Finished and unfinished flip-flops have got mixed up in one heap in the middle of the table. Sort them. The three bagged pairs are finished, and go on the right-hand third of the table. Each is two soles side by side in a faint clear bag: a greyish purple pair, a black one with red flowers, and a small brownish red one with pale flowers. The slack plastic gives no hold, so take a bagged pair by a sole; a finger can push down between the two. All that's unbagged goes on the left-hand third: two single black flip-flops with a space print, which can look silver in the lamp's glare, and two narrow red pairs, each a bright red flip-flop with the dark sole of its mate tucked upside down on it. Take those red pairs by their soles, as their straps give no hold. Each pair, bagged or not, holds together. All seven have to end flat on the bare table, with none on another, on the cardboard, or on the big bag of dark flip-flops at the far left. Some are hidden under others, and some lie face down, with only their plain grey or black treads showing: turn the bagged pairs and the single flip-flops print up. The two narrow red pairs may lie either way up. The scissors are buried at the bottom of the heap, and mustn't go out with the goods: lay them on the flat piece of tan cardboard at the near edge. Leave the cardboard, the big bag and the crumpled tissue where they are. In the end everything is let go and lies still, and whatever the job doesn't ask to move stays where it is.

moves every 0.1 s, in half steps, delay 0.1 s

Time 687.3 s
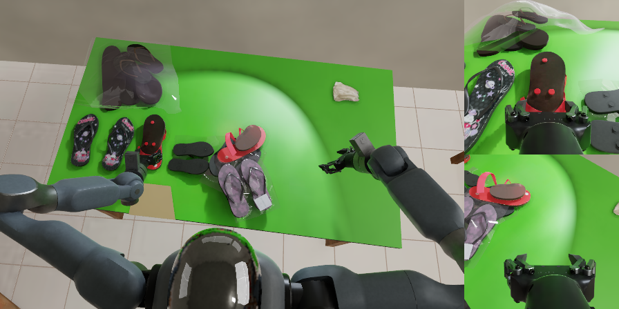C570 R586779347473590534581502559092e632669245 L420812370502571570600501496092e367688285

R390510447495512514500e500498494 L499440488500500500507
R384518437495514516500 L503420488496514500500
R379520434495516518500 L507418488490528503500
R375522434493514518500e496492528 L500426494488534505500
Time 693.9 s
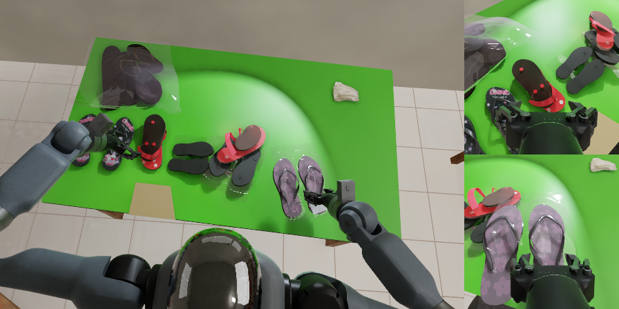C570 R586785319489587547599509507074e629696205 L413778361529591529569501428098e359678260

R643516477500518494490
R639512479500518496490e479472459
R643512481502518494490e486468473
R643520481502516494490
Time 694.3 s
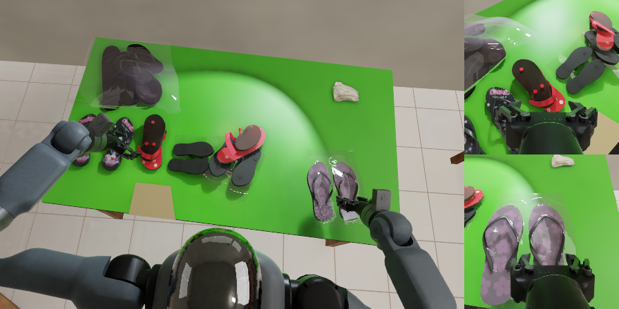C570 R610787315496587549600506497074e624691194 L413778361529591529569501428098e359678260

R641528479500516494490
R629546482500516494490
R615564480502516494490e514490525
R577578483500512496490e518494537
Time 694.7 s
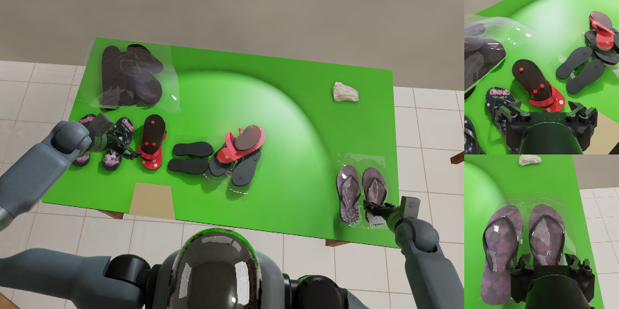C570 R637794312505586550599502486074e624689194 L413778361529591529569501428098e359678260

R549586485498508498490
R522572493
R514556495
R506536500
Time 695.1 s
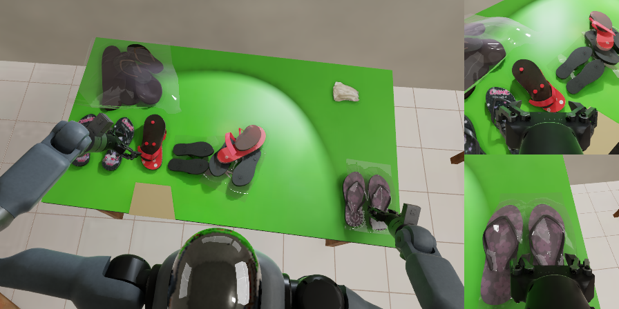C570 R644811310508587549598501482073e628688202 L413778361529591529569501428098e359678260

R506522500
R506508502e500510500
R504504500e498510494
R504502498
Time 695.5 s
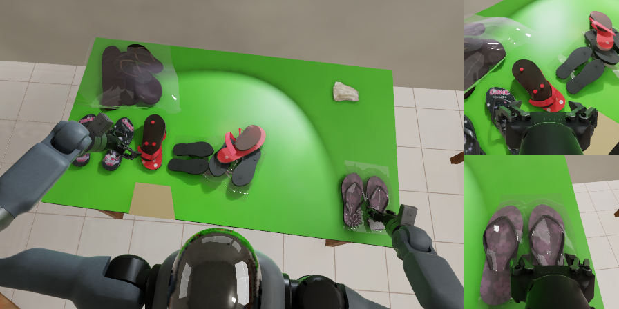C570 R645813310508587549598501482074e629689205 L413778361529591529569501428098e359678260

R504502498
R504502498
R504502498
R504502498
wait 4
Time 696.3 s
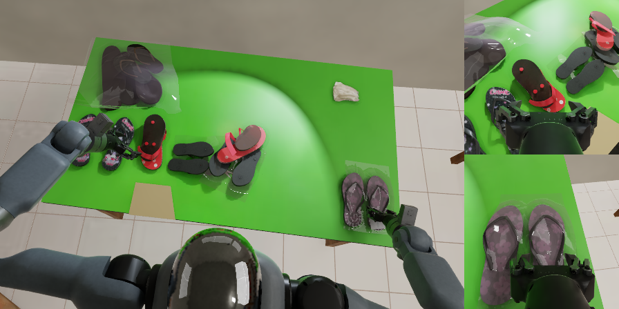C570 R645813310508586550598501482074e629690204 L413778361529591529569501428098e359678260

R500500498500500500522 L530500504500500500494
R500500498500500500522 L561502508500502500494
R498468496500500500519 L591504508500506502495
R498434498500500500506 L605510507498506502500
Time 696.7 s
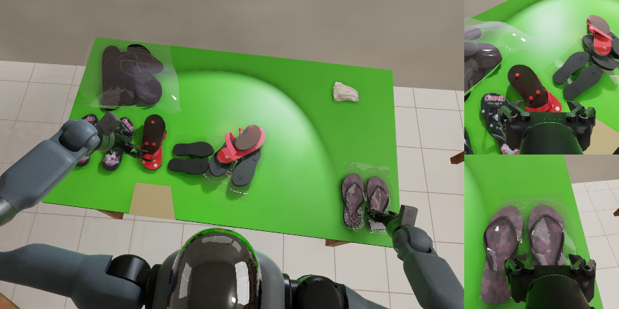C570 R646812308509587548598500481093e628689201 L424778363530591529569501428093e363672269

R489400509506490502500 L617510506498508502500e552444595
R481384511508480501500 L617510508498506504500e563448598
R460388529510472501500 L617510508498506504500
R435398548512466501500 L621510508498508502500
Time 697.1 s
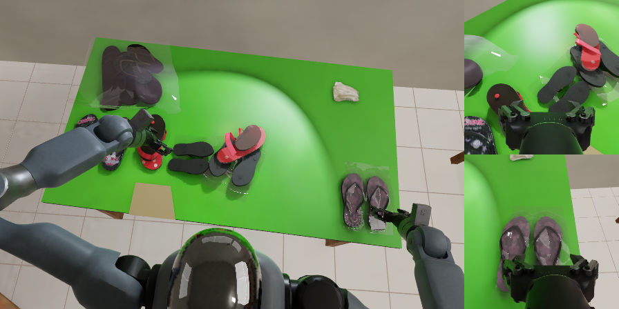C570 R643794309503586551600502491094e624688193 L446779365529592528567501426093e372664285

R414426566512460501500 L621510510498508504500
R405448574512458503500 L619508514498506504500e594474590
R397468581512458503500 L619508516498506502500e600476582
R399480581512458501500 L615508519500506504500
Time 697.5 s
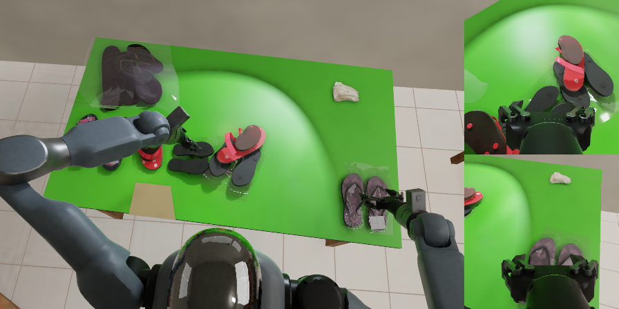C570 R626781322486582556598503520094e625688196 L471781367529593524563501422093e389659303

R395486581510456503500 L615510519
R401488581510458503500 L617512516500504502500
R411488576510466501500 L607514515498506502500e605496549
R418490569510472501500 L597514518e605494539
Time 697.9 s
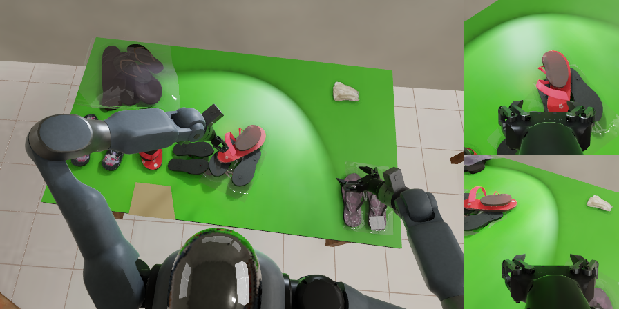C570 R603779340466577554586502551094e632689214 L499784369528593522560501420093e411659317

R430492557508476501500 L577514519502502502500
R441492548506482502500 L565514516
R468492528504490502500 L537506510
R489494509 L512502505
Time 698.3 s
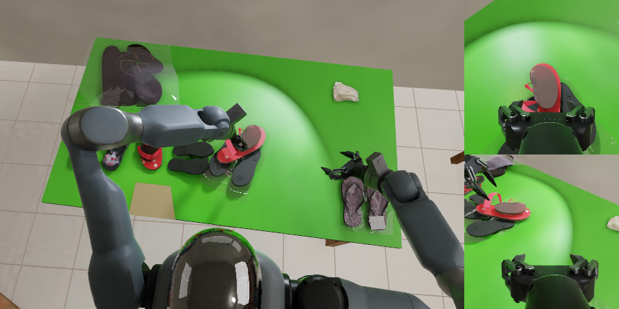C570 R591778349459575552579501561094e634690225 L511786371528593522559502419093e425660322

R500496502 L498500504
R498496502
R498496502
R496494502
R496494502
R496494502
R496494502
R496494502
R496496502
R496496502
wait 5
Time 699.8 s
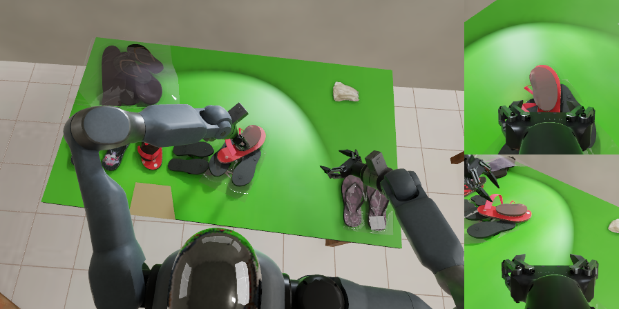C570 R591778350458574552578500562094e635690226 L512786372528593523559502419093e426661323

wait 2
L508524503
L517548509500502502500
L519562511
L517560515502500502500
L511554515
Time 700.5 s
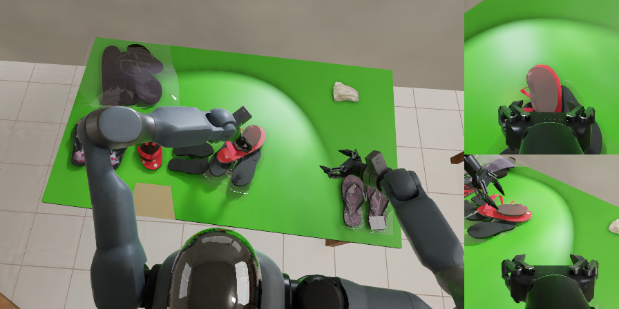C570 R591778350458574552578501562094e635690226 L515797374527594523558503419093e431667326

L511548511
L507534512
L506524506
L504512506
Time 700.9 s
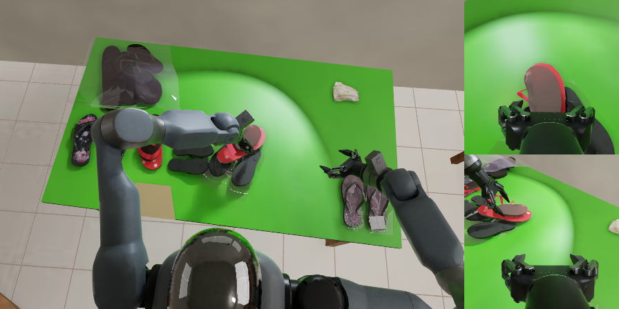C570 R591778350458574552578501562094e635690226 L517804375526594523558504419093e435673328

L500504502
hold
hold
hold
L500500500500502500460
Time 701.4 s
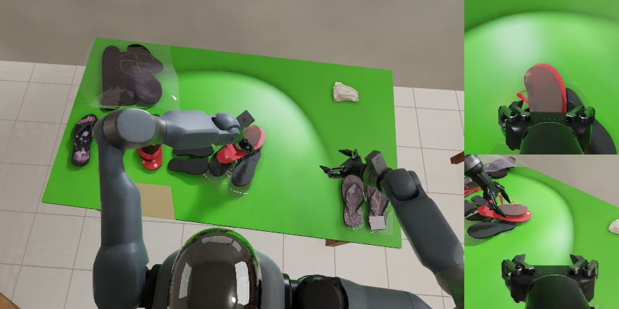C570 R591777350458574552578500562094e635690226 L517805376526594523558504419093e436674329

L500500500500502500460
L500500500500500500460
L500502500500500500460
L500502500500500500460
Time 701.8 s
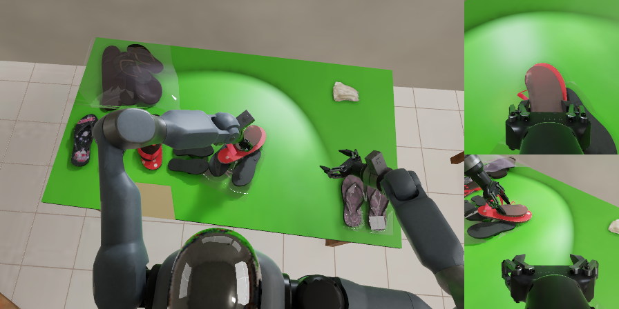C570 R591777350458574552578500562094e635690226 L517804376527594523558503418066e436673328

L500500500500500500460
L500500500
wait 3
L494466498
L488432497
L463408492502502500490
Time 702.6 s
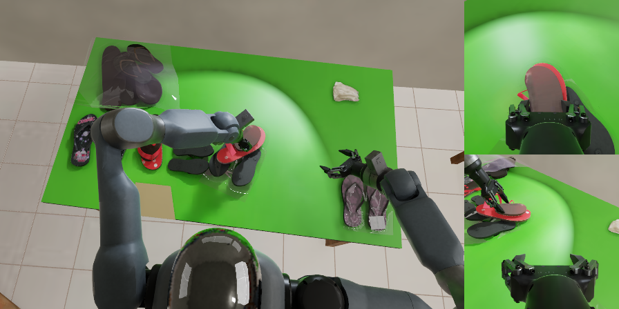C570 R591777350458574552578500562094e635690226 L516801376526594523558503419066e433670327

L443406480500506498490
L408432466500510498490
L387458459500514498490
L376486450498514496490
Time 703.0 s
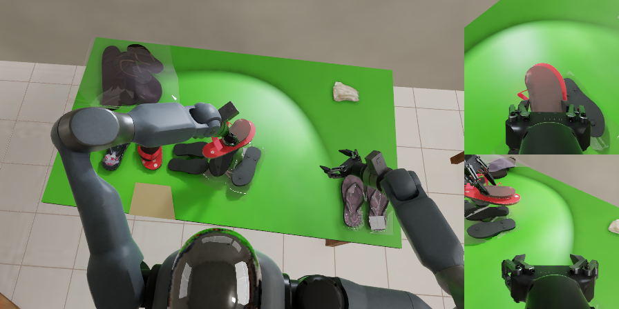C570 R591777350458574552578500562094e635690226 L497784371529593521552503415066e415657317

L381492456500514496490
L377500454500514496490e410480434
L381500456500514496490e413486429
L377502456498514496490
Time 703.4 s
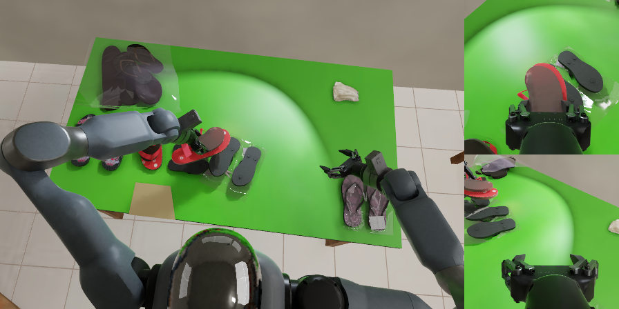C570 R591777350458574552578500562094e635690226 L471783362534592518542503409066e394654304

L379502458500514494490
L377502462500514496490
L379500462500514496490
L376498468502514494490e422536405
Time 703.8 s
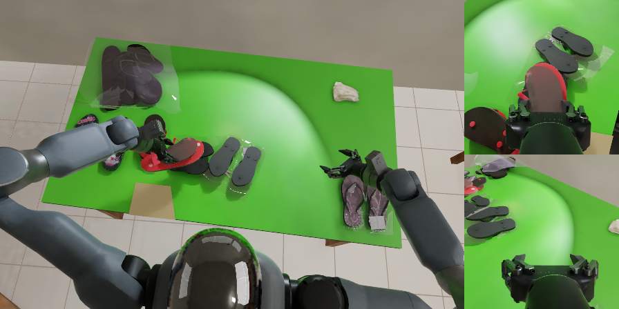C570 R591777350458574552578500562094e635690226 L449784354538591514532501405066e379655289

L374500468502514494490e424548403
L376500470502512494490
L376498472502514496490
L372498472502514496490
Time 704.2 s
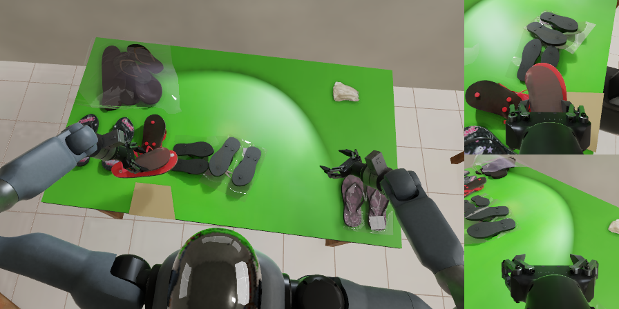C570 R591777350458574552578500562094e635690226 L423784345543590508520500402066e366663270

L370498472502512496490e456572417
L368500473502510498490e461580422
L374500476504510496490
L370506478504512496490
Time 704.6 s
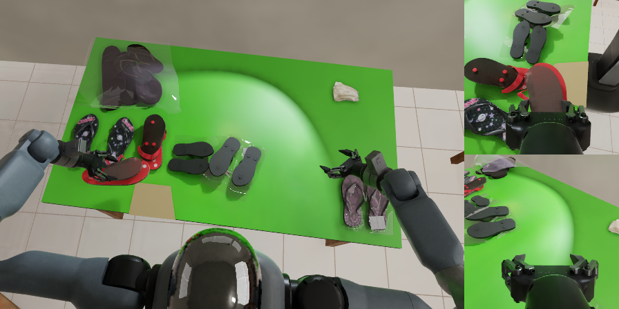C570 R591777350458574552578500562094e635690226 L394785336547588503507500400066e358676256

L368518473502510498490
L380544472500508498490
L394562477500508498490
L429576481500504498490e512498563
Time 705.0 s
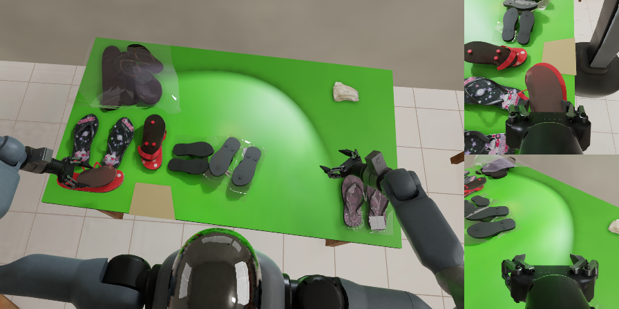C570 R591777350458574552578500562094e635690226 L371793331551586500497501400066e358682258

L455580487
L481568491
L490554495
L496532500e503520516
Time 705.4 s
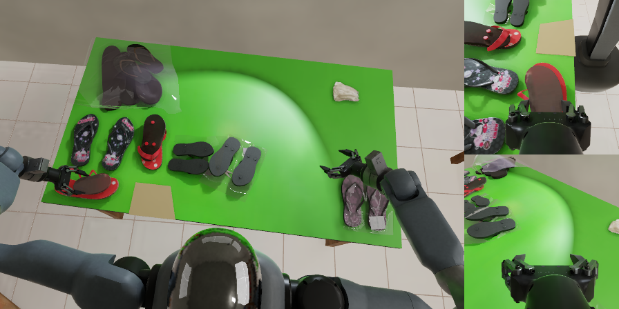C570 R591777350458574552578500562094e635690226 L366806329550587499497500400066e360683268

L498518500e498520498
L498508502
hold
hold
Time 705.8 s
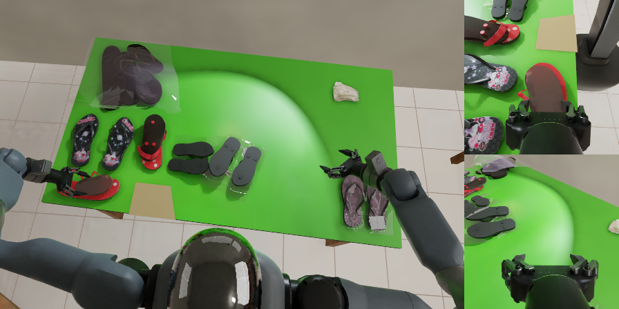C570 R591777350458574552578500562094e635690226 L366809329550587498496500400066e360685270

hold
hold
L500500502500502500526
L500500502500502500526
L500498502500500500522
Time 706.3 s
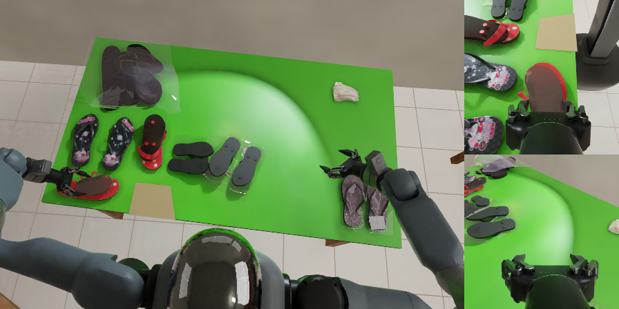C570 R591777350458574552578500562094e635690226 L365809329550587498496500400084e360685270

L500498500500500500507
hold
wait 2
L496468498
L490436499
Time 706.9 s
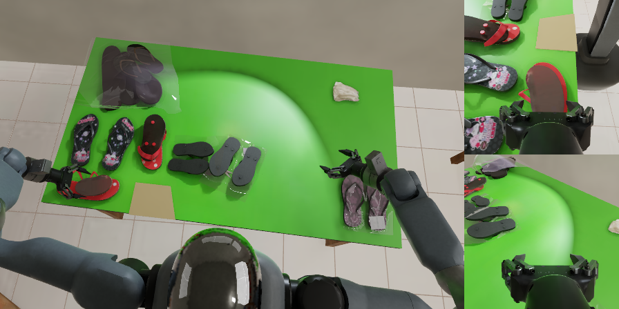C570 R591777350458574552578500562094e635690226 L365807329549587498496500400090e360686268

L503406512504492500500
L519392515502486500500e478562379
L574408531504484498500
L607426543506482502500
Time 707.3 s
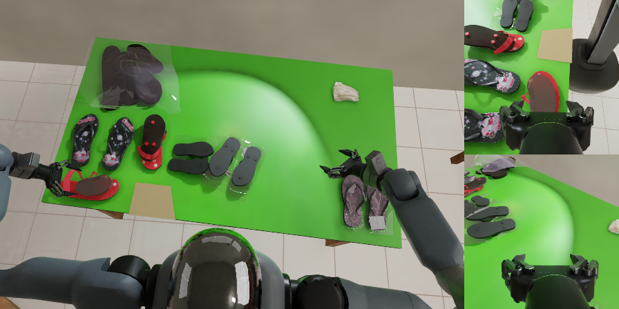C570 R591777350458574553578500562094e635690226 L366790329548588500504498400090e356692250

L633456535504482502500
L638476533504480502500
L636492525502480502500
L634496523500480502500e499474508
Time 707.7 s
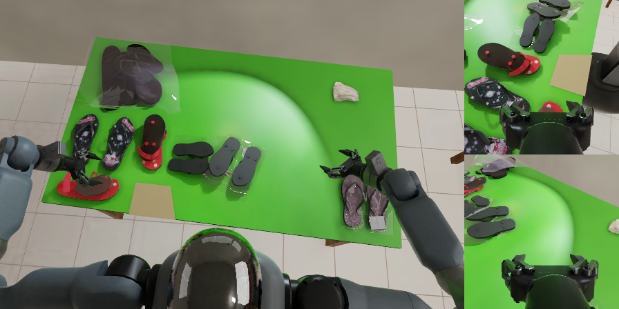C570 R591777350458574553578500562094e635690226 L390783337544589510522500403090e356700241

L636500521500478504500e496460526
L633506517498478506500
L633506513496478504500
L631504516498478504500
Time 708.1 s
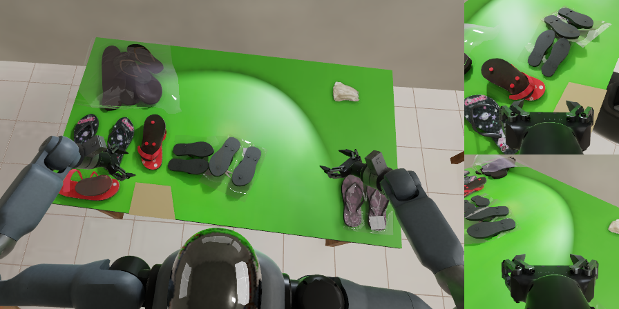C570 R591777350458574553578500562094e635690226 L419782345538590520544501410090e357691250

L629506516498478506500
L627508512496478506500
L617504518499476508500
L621508516498476506500
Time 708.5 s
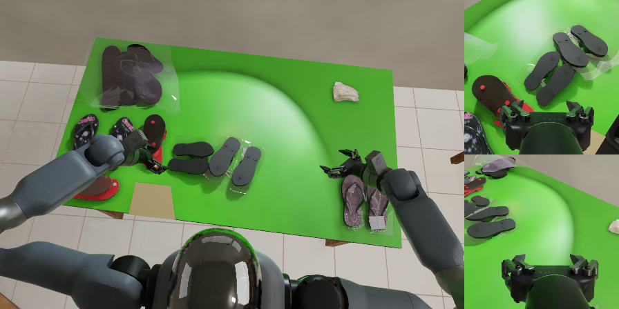C570 R591777350458574553578500562094e635690226 L446783351531591527562502422090e364677273

L625512516498478506500e583456641
L628512520498480504500e603458642
L624516522498480504500
L618520526500478506500
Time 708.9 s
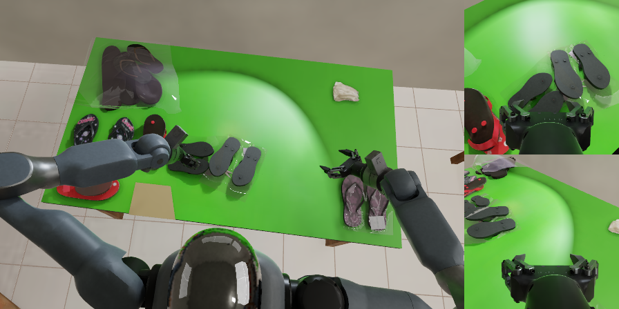C570 R591777350458574553578500562094e635690226 L472785355523593530575503434090e383669301

L610528525500482504500
L600532524500484502500
L576534523500486504500
L565532520500490502500
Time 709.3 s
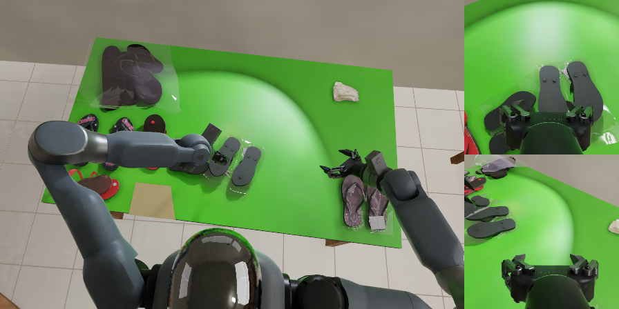C570 R591777350458574553578500562094e635690226 L493791359516593532582505444090e403671318

L533520514500494500500
L508508505
hold
hold
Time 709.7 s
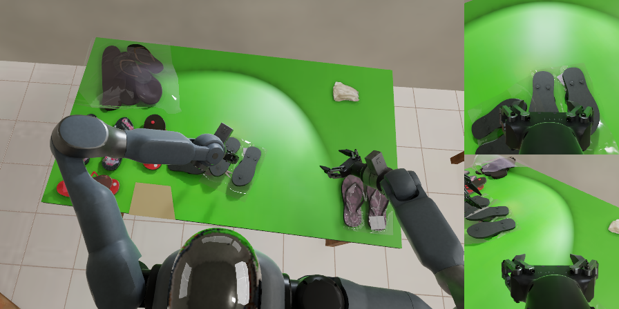C570 R591777350458574553578500562094e635690226 L497794361515593533584506446090e411674323

hold
L503524510
L507546522
L507560522
L508560524
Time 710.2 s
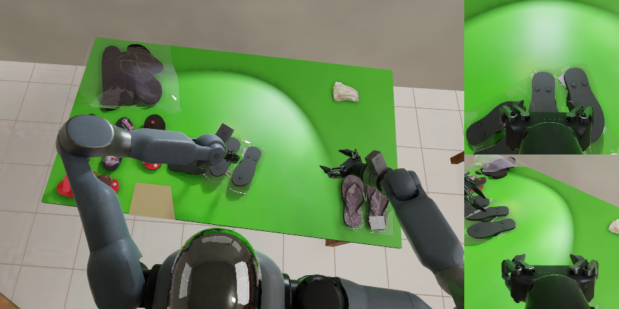C570 R591777350458574553578500562094e635690226 L498801364515593533584505445090e413678324

L505556522
L505550520e513548509
L503536514e506540506
L504524506
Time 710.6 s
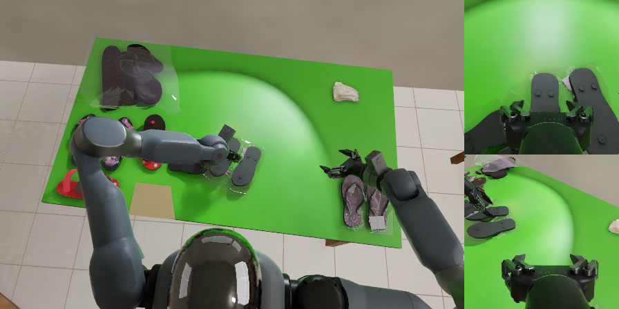C570 R591777350458574553578500562094e635690226 L499811368515593533584506446090e416685326

L504510506
L504502502
hold
hold
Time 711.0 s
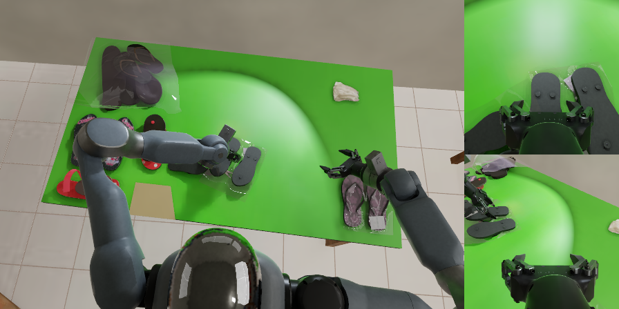C570 R591777350458574553578500562094e635690226 L500812368515593533584506446090e417687327

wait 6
R500500500500500500493 L500500500500498500460
R500500500500500500493 L500500500500498500460
R500500500500500500495 L500500500502500500460
L500502500502500500460
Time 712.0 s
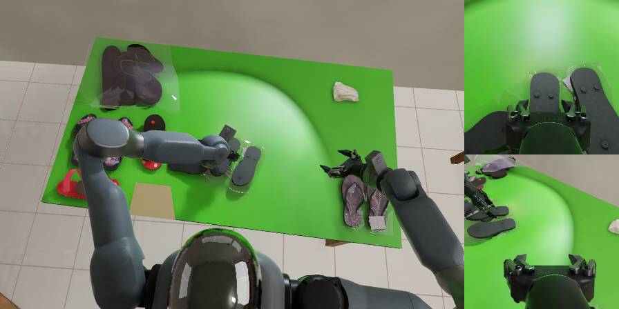C570 R591777350458574553578500562089e635690226 L500812368515593533584506446072e417687327

L498502498500500500460
L498502498500500500460
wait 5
L498470500
L498438500
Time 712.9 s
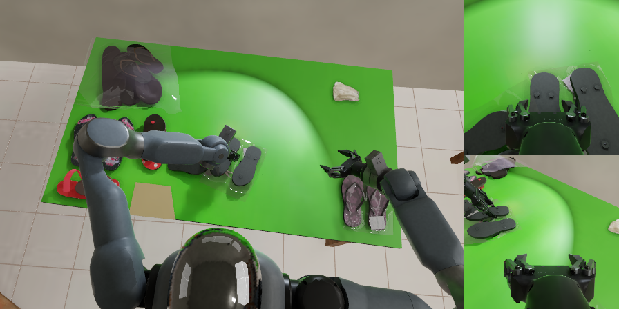C570 R591777350458574553578500562088e635690226 L500811368515593533584506446072e417686326

L504400506
L506384502
R476482496497498510500 L508394503505504478490e423470461
R451462489493494520500 L510412501507508457490e380504442
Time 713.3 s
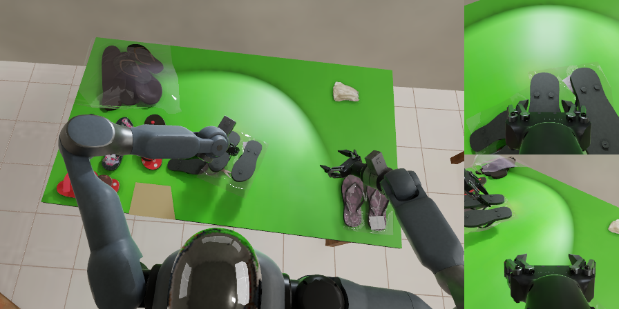C570 R589776349455573551578504562088e635690226 L501789369522591534583501445072e407678321

R429442489494488530500 L497434492505506452490
R419434489492486539500 L509436485505508452490
R423434491491486543500 L507440486505508452490
R427436491491486543500 L507442488507508451490
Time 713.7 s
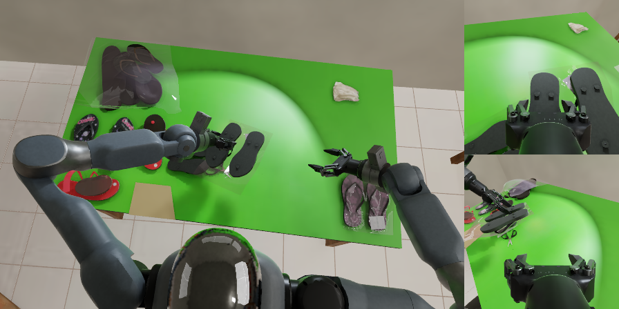C570 R571763346431560541566529569088e635690229 L501776368554576536576474440072e385682307

R431440490491488543500 L503446488507506451490
R433444488489486545500 L505446486505506452490e442550436
R433450486489486545500 L505446484505508452490e454552443
R435452488489486543500 L503448486507506451490
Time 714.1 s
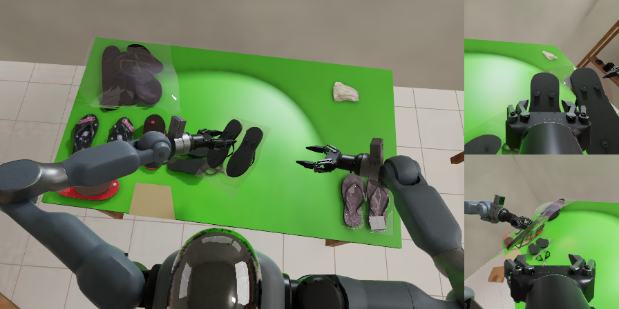C570 R555749344411535529545553572088e635691238 L503763364580549534558452434072e372690294

R431452486489486543500 L501452484507504451490
R429450489489486543500 L503452478507506451490
R425450485487484543500 L502456472507506453490
R421448487489484543500e489502575 L502458468507506453490
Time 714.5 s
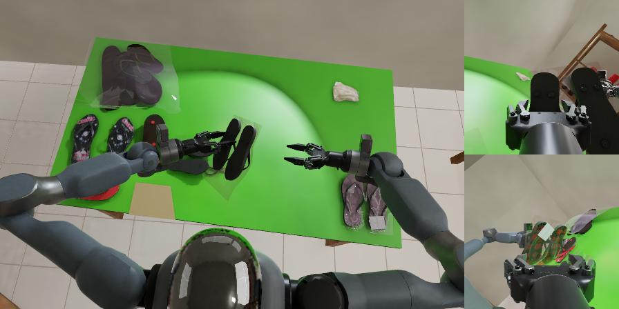C570 R541738341402509518520568571088e634692248 L504753359593519532537440429072e369697288

R419452489491486541500e483500577 L503460458505506456490e501550492
R417456491490486537500 L507462453505506458490e504554496
R425468493492488531500 L504480474502504476490
R431480494494490524500 L502500496
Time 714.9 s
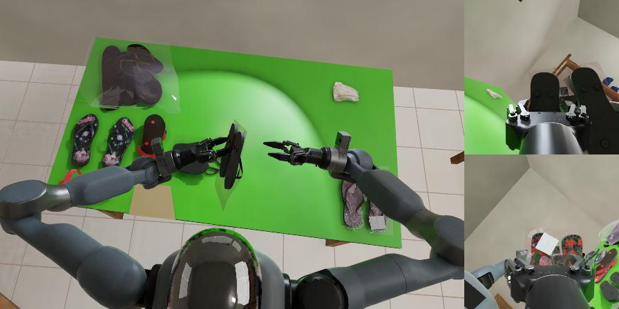C570 R524728340402481509492574567088e631694262 L505745350595489528514435425072e369705287

R464490498497496512500 L498494506
R490498499e495492512 L500496502
R504500502e498490504 L500496504
L500496504
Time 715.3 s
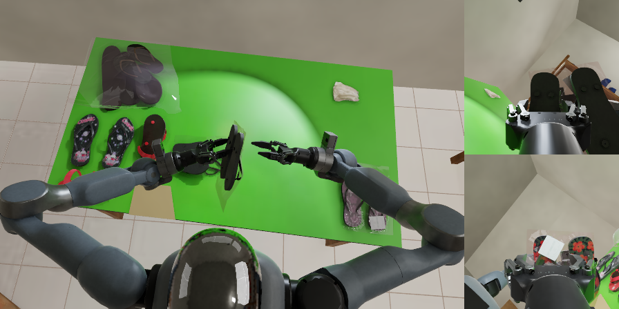C570 R518726339404474507484575565088e629695269 L505745350595488528513435425072e369706287

L500496502
L502496502
L502496502
L502496502
L502496502
L502496502
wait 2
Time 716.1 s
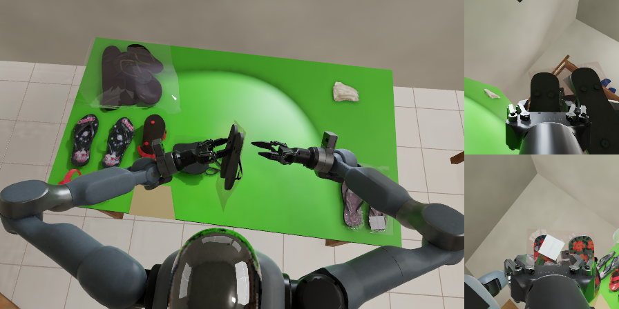C570 R518726339404474507484575565088e629695270 L505745350595487528513435425072e369706287

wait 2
R476494500
R452488497
R440482496
R442482500500500500500
R456486501e490484525
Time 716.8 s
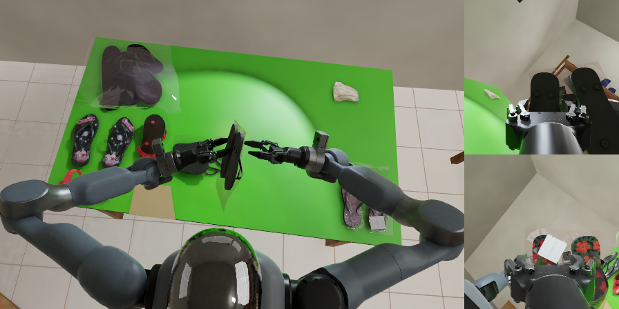C570 R509724339404474507485575564088e627695272 L505745350595487528513435425072e369706287

R468488498e489482523
R484498499
R494500500
hold
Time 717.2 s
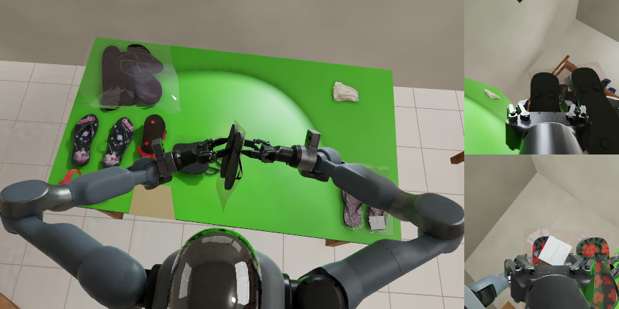C570 R504722339404474507484575565088e626693276 L505745350595487528513435425072e369706287

hold
hold
R500500502500500498460
R500500502500500498460
R500500500500500500460
